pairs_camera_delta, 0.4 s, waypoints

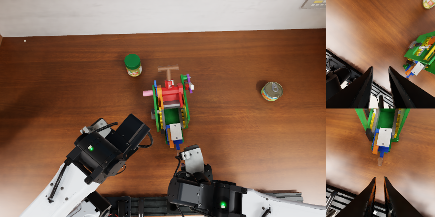R 76 190 660, -21 -18 96, 96 -22 17, 17. L -135 122 601, -15 10 98, 74 -65 17, 31. Camera 785, -1 -36 -93

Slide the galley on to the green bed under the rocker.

R: position x=-4 y=+11 z=+33 rotation rx=+2.8 ry=+1.7 rz=-7.2 grip=-17 | L: position x=-1 y=+0 z=-2 rotation rx=+0.2 ry=+0.4 rz=+0.6 grip=+1
